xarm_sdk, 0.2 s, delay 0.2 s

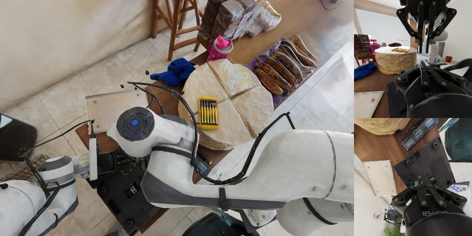R 325 97 270, 0 0 -100, -99 14 0, 12. L 324 98 215, -13 -99 0, -99 13 0, 0. Camera 224 100 914, 28 -25 -93, -32 -93 15
right.set_servo_cartesian([325.1, 97.1, 269.6, 180.0, 0.2, -97.9])
right.set_gripper_position(119)
left.set_servo_cartesian([324.2, 98.4, 215.0, -113.0, -89.9, -164.5])
left.set_gripper_position(5)

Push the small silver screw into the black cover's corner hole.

right.set_servo_cartesian([322.8, 93.9, 268.1, 180.0, -0.2, -97.8])
right.set_gripper_position(114)
left.set_servo_cartesian([324.4, 98.6, 215.0, -253.0, -89.8, -24.6])
left.set_gripper_position(0)
